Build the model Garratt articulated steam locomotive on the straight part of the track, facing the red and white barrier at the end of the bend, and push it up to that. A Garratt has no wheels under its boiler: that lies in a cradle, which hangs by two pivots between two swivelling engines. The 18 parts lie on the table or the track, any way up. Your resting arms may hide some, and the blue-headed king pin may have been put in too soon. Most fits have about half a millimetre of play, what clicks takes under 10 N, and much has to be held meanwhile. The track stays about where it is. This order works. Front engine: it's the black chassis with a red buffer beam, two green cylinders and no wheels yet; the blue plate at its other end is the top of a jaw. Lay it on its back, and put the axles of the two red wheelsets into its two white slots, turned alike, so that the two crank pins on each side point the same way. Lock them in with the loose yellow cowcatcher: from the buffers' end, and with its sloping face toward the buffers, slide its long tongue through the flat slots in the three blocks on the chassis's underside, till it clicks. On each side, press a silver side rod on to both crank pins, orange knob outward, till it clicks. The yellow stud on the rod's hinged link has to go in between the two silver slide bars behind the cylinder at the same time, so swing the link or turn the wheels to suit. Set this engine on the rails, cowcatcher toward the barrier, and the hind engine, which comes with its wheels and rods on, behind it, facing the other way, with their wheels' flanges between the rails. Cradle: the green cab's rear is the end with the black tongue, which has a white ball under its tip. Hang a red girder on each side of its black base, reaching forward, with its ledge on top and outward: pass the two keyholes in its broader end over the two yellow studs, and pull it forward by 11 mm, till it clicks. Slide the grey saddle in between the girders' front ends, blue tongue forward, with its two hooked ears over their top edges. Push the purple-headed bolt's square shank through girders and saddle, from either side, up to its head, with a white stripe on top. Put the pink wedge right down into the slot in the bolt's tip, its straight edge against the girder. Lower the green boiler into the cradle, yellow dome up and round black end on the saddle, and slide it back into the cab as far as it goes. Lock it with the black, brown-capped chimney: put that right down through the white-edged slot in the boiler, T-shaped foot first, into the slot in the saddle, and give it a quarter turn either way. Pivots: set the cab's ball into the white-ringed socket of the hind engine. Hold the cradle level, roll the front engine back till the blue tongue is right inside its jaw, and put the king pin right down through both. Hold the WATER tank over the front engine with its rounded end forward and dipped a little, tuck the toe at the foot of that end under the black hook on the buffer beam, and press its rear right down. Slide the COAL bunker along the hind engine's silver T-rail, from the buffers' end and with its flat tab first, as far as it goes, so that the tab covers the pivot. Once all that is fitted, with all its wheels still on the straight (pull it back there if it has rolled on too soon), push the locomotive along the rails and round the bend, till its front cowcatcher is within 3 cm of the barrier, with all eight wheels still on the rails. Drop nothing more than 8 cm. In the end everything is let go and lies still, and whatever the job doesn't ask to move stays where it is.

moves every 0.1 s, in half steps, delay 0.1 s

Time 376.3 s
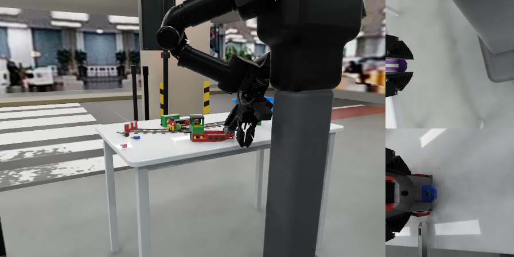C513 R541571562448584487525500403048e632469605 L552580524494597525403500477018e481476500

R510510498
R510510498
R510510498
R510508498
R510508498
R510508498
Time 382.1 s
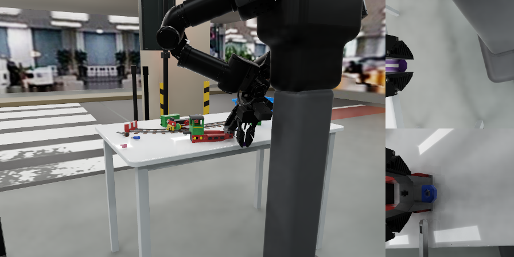C513 R541571561448585492519502402048e633472604 L552580524494597525403500477018e481476500

R505510504e508510496
R507510503
R507510503
R509510502
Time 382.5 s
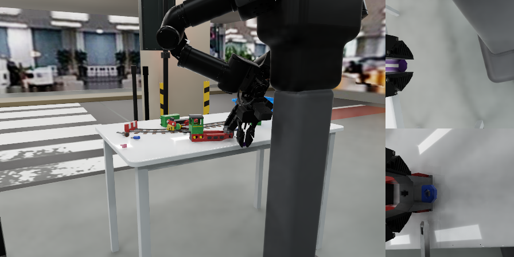C513 R540571562448585491519501402048e633473604 L552580524494597525403500477018e481476500

R509510502
R507508501
R503504500
hold
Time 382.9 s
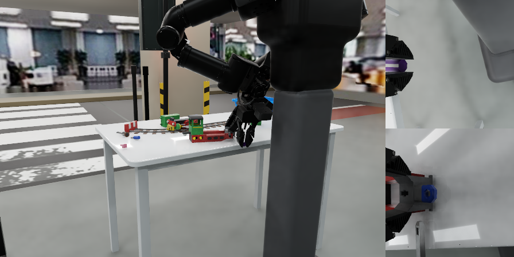C513 R542573562449585491518501402048e633473604 L552580524494597525403500477018e481476500

hold
R498494499
R500490500
R498486499
R497486500
R497488500
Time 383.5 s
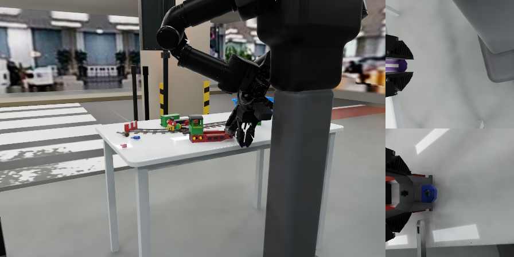C513 R542572562449586491519501402048e634473604 L552580524494597525403500477018e481476500

R499490502
R497492500
R497494500
R497494500
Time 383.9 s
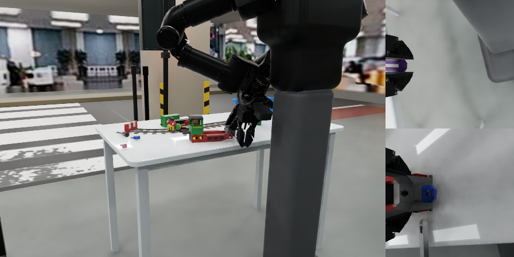C513 R542571562449586491519501402048e634472604 L552580524494597525403500477018e481476500

R497496500
R497496500
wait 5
R499500502493498499490
R498500503488498498490
